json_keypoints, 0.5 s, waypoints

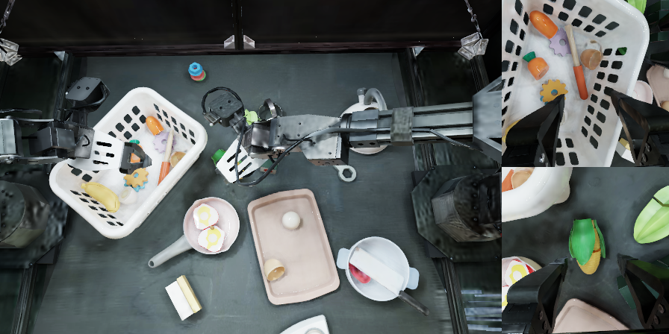R 110 8 53, 15 37 -92, 69 -71 -17, 58. L 92 199 127, 22 -40 -89, -28 -90 34, 55. Camera -111 -20 701, 30 -1 -95, -1 -100 0
{"right": {"points": [91.5, -36.3, 163.5, 83.0, 35.0, 59.9, 136.6, -19.9, 46.9]}, "left": {"points": [65.2, 247.3, 233.6, 81.2, 165.1, 139.8, 102.1, 232.7, 114.3]}}

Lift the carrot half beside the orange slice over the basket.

{"right": {"points": [92.6, -33.5, 167.9, 84.6, 38.8, 64.9, 138.0, -15.5, 51.6]}, "left": {"points": [106.1, 192.8, 195.8, 138.9, 175.6, 75.7, 123.3, 247.9, 84.2]}}
